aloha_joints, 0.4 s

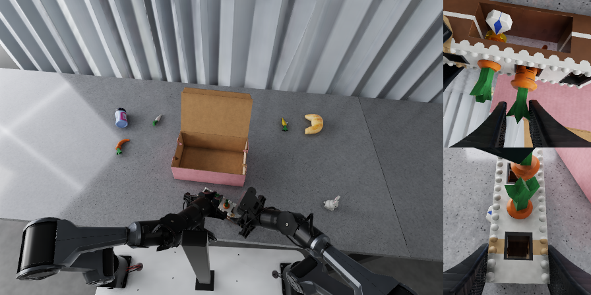R joints 34 61 -23 43 25 -63, 173 -98 43, 33 60 -73, 88 -47 1, 46. L joints -74 83 -45 65 30 76, 204 -26 95, 64 -49 -59, 47 86 -19, 20. Camera -100 -31 834, 56 -1 -83, 3 -100 3
[-1.284, 1.454, -0.789, 1.138, 0.523, 1.325, 0.20, 0.599, 1.068, -0.407, 0.748, 0.445, -1.091, 0.46]

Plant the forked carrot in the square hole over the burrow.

[-1.296, 1.441, -0.781, 1.120, 0.538, 1.343, 0.00, 0.605, 1.072, -0.405, 0.738, 0.451, -1.087, 0.00]
